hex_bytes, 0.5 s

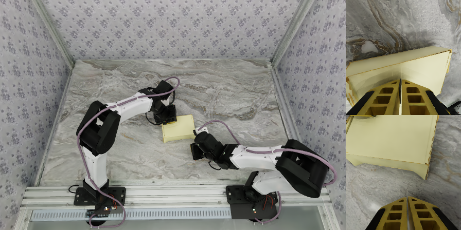R 97 917 391, -39 76 53, 91 21 36, 0. L -1 889 505, 42 90 8, 90 -43 9, 0. Camera 942, 0 86 52, 100 0 0

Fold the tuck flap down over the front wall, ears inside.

81C6748DF5A8991780FEE84583A7FC96A648754FFF
